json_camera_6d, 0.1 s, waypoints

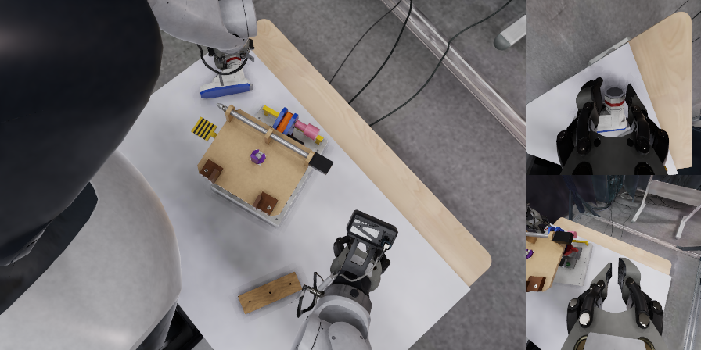R 182 90 873, 36 -66 66, 91 40 -10, 10. L -72 -282 1211, -4 4 100, 98 -20 4, 37. Camera 1115, 0 -26 -96
{"right": {"position": [0.182, 0.090, 0.873], "rotation": [0.196, -0.640, -0.743, 0.911, 0.399, -0.103], "gripper": 0.010}, "left": {"position": [-0.072, -0.282, 1.211], "rotation": [-0.204, -0.979, 0.029, 0.978, -0.203, 0.044], "gripper": 0.037}}

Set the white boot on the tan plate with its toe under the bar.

{"right": {"position": [0.183, 0.091, 0.873], "rotation": [0.196, -0.640, -0.743, 0.910, 0.400, -0.104], "gripper": 0.008}, "left": {"position": [-0.069, -0.300, 1.162], "rotation": [-0.200, -0.979, 0.026, 0.979, -0.199, 0.051], "gripper": 0.000}}
